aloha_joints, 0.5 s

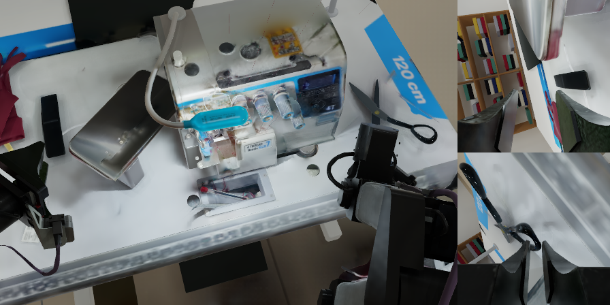R joints -27 82 21 11 25 117, 264 -437 32, 32 -64 -70, -32 62 -72, 14. L joints 1 89 28 33 47 111, 383 152 122, 61 -73 -32, -21 24 -95, 45. Camera -28 -64 779, 45 -13 -88, -27 -96 0
[0.011, 1.557, 0.492, 0.572, 0.826, 1.931, 0.52, -0.479, 1.430, 0.362, 0.189, 0.436, 2.033, 0.16]

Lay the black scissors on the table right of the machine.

[0.011, 1.557, 0.492, 0.572, 0.826, 1.931, 0.51, -0.478, 1.471, 0.314, 0.293, 0.392, 2.049, 0.00]
